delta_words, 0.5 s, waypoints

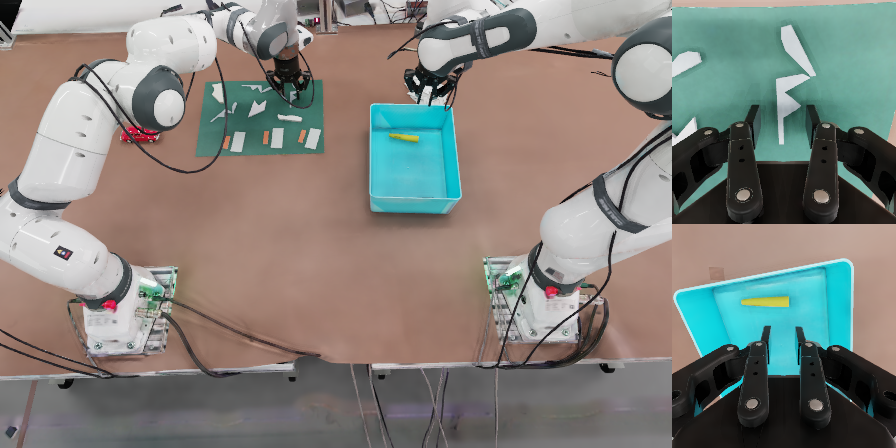R 226 846 777, 0 100 -1, 98 0 -21, 25. L -165 1006 952, -1 100 -2, 100 1 -1, 41. Camera 1028, -2 90 43, 100 2 0

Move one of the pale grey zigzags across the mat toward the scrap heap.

R right 0 tipaway 0 L right 4 down 9 away 9 tipaway 1 close 1
